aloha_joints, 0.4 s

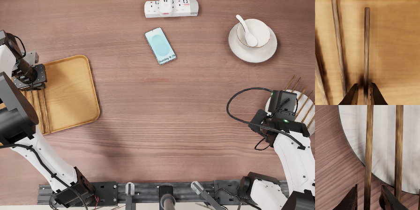R joints -14 67 28 -32 7 21, 211 -322 35, 27 -20 -94, -60 -80 0, 20. L joints 26 125 92 -58 1 12, 363 435 16, -2 -2 -100, 27 -96 2, 14. Camera 16 18 889, 30 1 -95, -1 -100 -1
[0.447, 2.181, 1.599, -1.006, 0.021, 0.209, 0.14, -0.239, 1.174, 0.486, -0.564, 0.116, 0.360, 0.21]

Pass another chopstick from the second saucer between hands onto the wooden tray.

[0.449, 2.186, 1.599, -1.010, 0.014, 0.207, 0.14, -0.241, 1.188, 0.482, -0.552, 0.113, 0.358, 0.20]
